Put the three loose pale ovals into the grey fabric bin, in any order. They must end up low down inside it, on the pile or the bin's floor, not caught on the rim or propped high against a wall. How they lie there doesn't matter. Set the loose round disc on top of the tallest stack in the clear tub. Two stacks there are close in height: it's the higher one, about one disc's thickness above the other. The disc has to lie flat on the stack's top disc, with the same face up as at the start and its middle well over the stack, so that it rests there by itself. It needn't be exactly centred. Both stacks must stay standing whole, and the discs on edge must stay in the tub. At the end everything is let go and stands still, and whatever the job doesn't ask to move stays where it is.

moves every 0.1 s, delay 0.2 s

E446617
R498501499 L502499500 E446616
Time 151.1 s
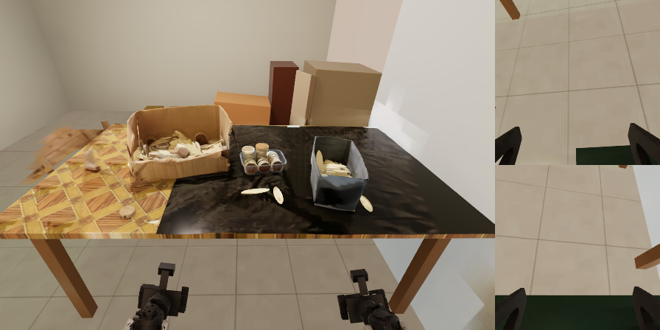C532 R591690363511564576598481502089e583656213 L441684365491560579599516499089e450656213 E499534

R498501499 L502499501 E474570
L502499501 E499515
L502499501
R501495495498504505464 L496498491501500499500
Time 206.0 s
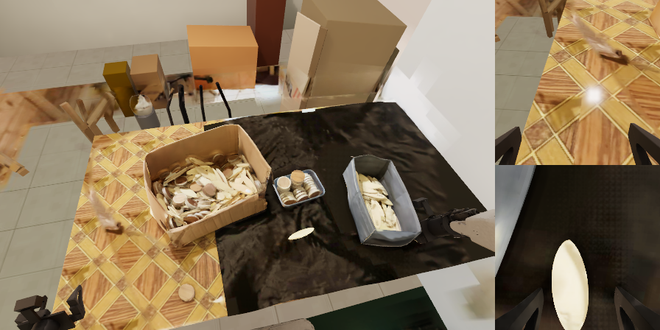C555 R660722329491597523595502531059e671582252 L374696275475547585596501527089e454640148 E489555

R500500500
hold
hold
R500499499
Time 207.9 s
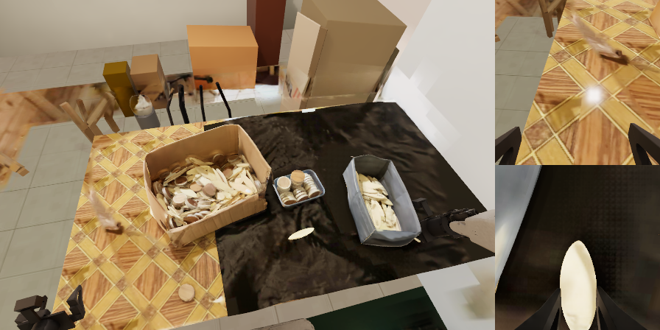C555 R658722329489597522595504532028e671582252 L374696275475547585596501527089e454640148 E489555

hold
hold
hold
hold
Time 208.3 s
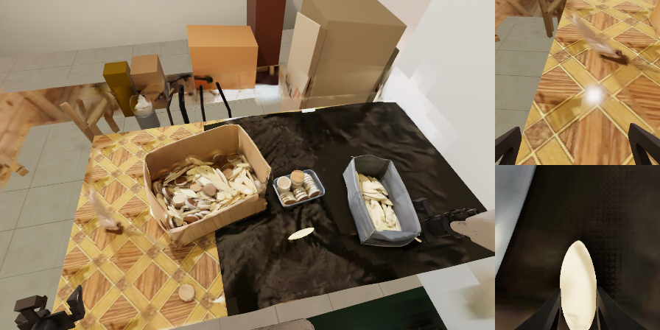C555 R659722329489597522595503532028e671582252 L374696275475547585596501527089e454640148 E489555

hold
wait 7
R501485502500501500490
R502471504500502499490
R503462506500504500490
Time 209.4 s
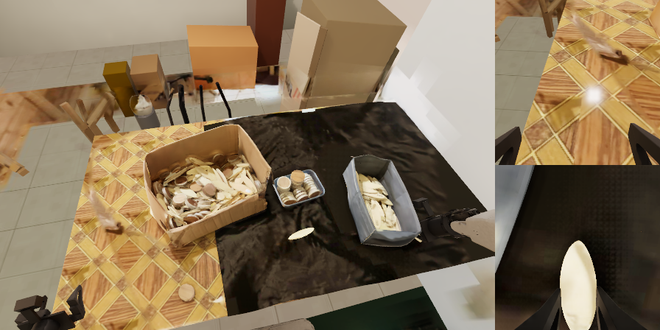C555 R659722329489597522595503532028e672581252 L374696275475547585596501527089e454640148 E489555

R508458513502505499490
R507459512502505499490
R503462507500505500490
R501462507500505500490
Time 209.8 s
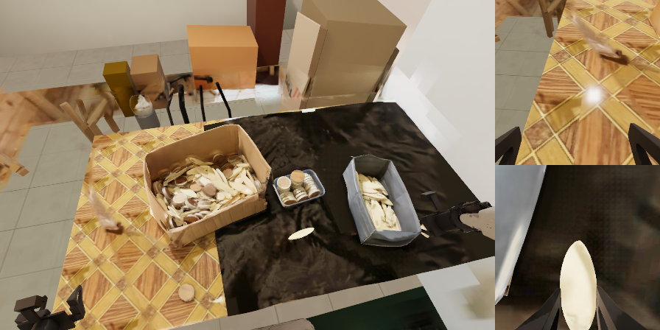C555 R660710330491597522596502527028e675574249 L374696275475547585596501527089e454640148 E489555

R500461510501505499490
R495461511501506499490
R490463510501506500490
R482468510501505501490
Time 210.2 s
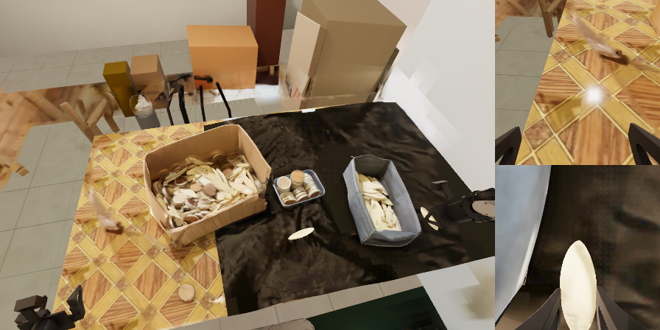C555 R661697332494597522598501519028e677566246 L374696275475547585596501527089e454640148 E489555

R478472510500504500490
R471479509
R465485509501501501490
R462494508501502501490
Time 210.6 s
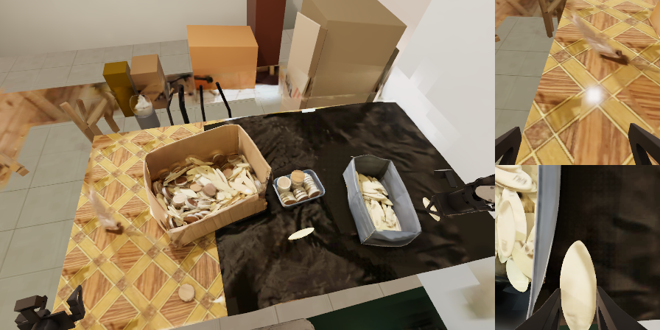C555 R655685335497597523599500511028e678561244 L374696275475547585596501527089e454640148 E489555

R460500507
R460506508500501501490
R462510509
R467518508501501501490
